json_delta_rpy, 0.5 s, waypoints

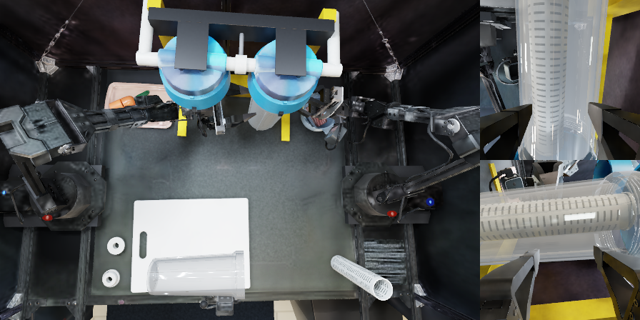R 260 -185 176, 9 100 4, 1 -4 100, 61. L 252 -67 163, 14 -99 -2, 99 14 -1, 61. Camera -7 0 856, 14 -5 -99, -1 -100 5

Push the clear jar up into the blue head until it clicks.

{"right": {"position": {"x": -17.3, "y": 7.2, "z": 3.8}, "rotation": {"roll": 0.2, "pitch": 0.4, "yaw": 2.5}}, "left": {"position": {"x": -24.6, "y": -12.1, "z": 13.3}, "rotation": {"roll": -1.6, "pitch": -1.0, "yaw": -2.1}}}
